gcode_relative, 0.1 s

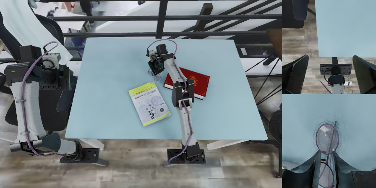R 545 -131 27, 34 36 -87, 61 -79 -9, 22. L 269 341 300, 45 -2 -89, -1 -100 1, 87. Camera -97 -36 957, 46 0 -89, 1 -100 1

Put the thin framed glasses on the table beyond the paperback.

T1 G91 G1 X1.0 Y1.0 Z-7.3 A0.0 B0.3 C-0.1 S15.8
